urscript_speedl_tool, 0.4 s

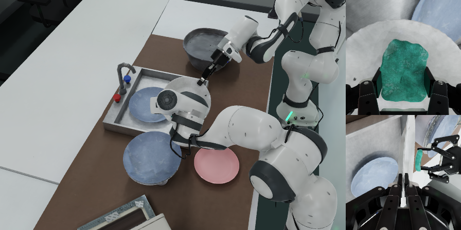R 122 949 963, -61 67 -43, -24 -67 -70, 6. L 19 1012 867, 11 80 59, -72 -34 60, 57. Camera 1192, 0 77 63, 100 0 0

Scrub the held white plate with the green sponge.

speedl(in_tool([-0.001, -0.002, -0.007, 0.00, -0.01, 0.02]), a=5) # right
rq_move(255) # right
speedl(in_tool([0.015, -0.095, -0.061, 0.13, 0.18, 0.05]), a=5) # left
rq_move(206) # left
